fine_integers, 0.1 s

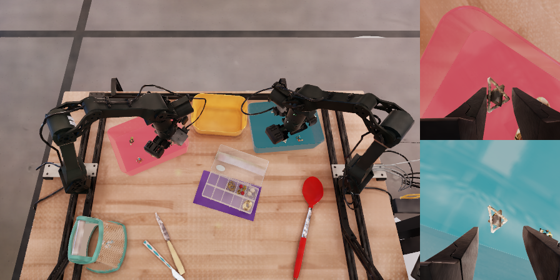R 183 -265 45, -3 0 -100, 48 -88 -1, 35. L 153 158 55, -3 -7 -100, -85 53 -1, 20. Camera -294 14 1052, 41 0 -91, 0 -100 0
18340,-26465,4535,-30380,-7702,463,3542,15283,15818,5474,14892,-27044,693,1993

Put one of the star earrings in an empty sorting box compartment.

18316,-26481,4559,-30385,-7703,475,3434,13274,13872,9365,13618,-27606,1106,1398
